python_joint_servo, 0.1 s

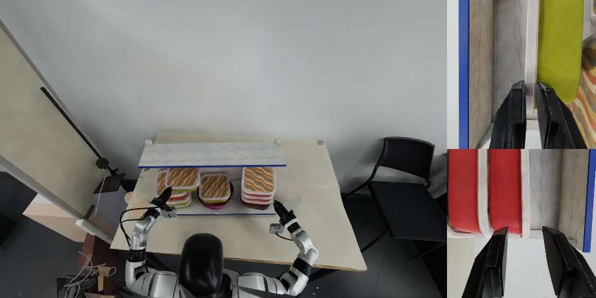R joints -13 -48 -38 15 -32 -61 25, 311 -269 204, 87 50 2, -5 4 100, 29. L joints -16 49 20 -17 26 -18 -26, 352 193 244, 91 -42 0, 0 0 -100, 9. Camera -78 -62 1016, 65 3 -76, 2 -100 -1
right.servo_j([-0.221, -0.834, -0.655, 0.268, -0.567, -1.067, 0.442])
right.gripper.move(0.029)
left.servo_j([-0.285, 0.860, 0.343, -0.302, 0.460, -0.307, -0.457])
left.gripper.move(0.009)

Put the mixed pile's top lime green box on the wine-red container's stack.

left.servo_j([-0.327, 0.811, 0.240, -0.412, 0.542, -0.179, -0.492])
left.gripper.move(0.000)
